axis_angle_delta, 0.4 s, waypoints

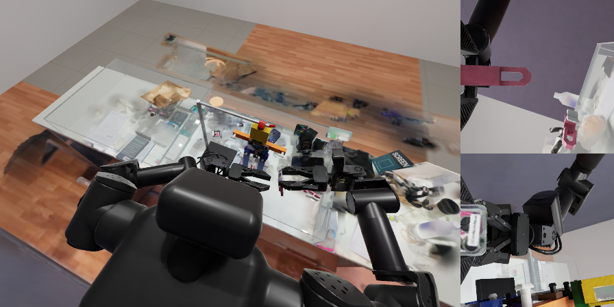R 373 -123 203, -26 92 -28, 94 19 -28, 49. L 353 -82 157, 16 -99 -1, 95 15 -29, 43. Camera 22 -66 894, 46 21 -86, 41 -91 0

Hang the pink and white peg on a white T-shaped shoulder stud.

right position: 0.0 0.0 0.0; rotation: 0.74 0.34 -0.58 0.1; gripper: 3.8
left position: 0.4 -3.5 -0.3; gripper: 4.3
